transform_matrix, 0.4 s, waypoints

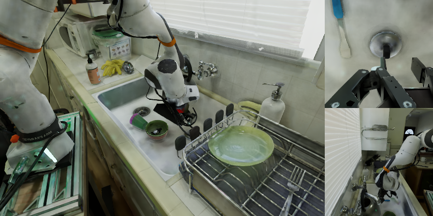R 558 23 112, 30 13 -94, -40 92 0, 44. Camera 251 -583 682, 25 78 -58, 94 -34 -5
matrix: -0.866 -0.399 0.300 0.558 -0.376 0.917 0.134 0.023 -0.329 0.004 -0.944 0.112; gripper: 0.044

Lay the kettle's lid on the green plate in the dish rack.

matrix: -0.866 -0.392 0.311 0.570 -0.369 0.920 0.133 0.020 -0.338 0.000 -0.941 0.105
